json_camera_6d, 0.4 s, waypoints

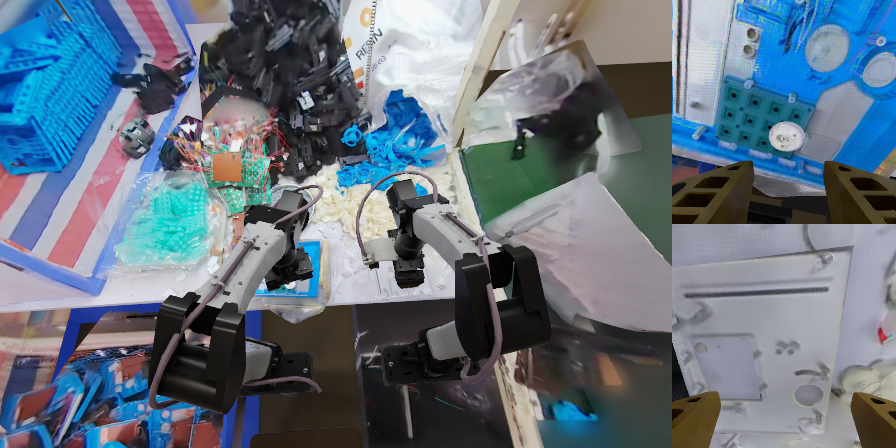R 155 94 861, 0 48 88, -11 -87 48, 77. L -104 124 809, -1 50 86, 95 -27 17, 40. Camera 842, 0 -46 -89
{"right": {"position": [0.155, 0.094, 0.861], "rotation": [-0.994, 0.094, -0.049, -0.106, -0.870, 0.481], "gripper": 0.077}, "left": {"position": [-0.104, 0.124, 0.809], "rotation": [-0.322, -0.819, 0.475, 0.947, -0.275, 0.167], "gripper": 0.040}}

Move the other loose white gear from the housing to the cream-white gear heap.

{"right": {"position": [0.151, 0.087, 0.862], "rotation": [-0.991, 0.124, -0.058, -0.137, -0.875, 0.464], "gripper": 0.076}, "left": {"position": [-0.107, 0.119, 0.806], "rotation": [-0.313, -0.837, 0.449, 0.950, -0.276, 0.147], "gripper": 0.041}}
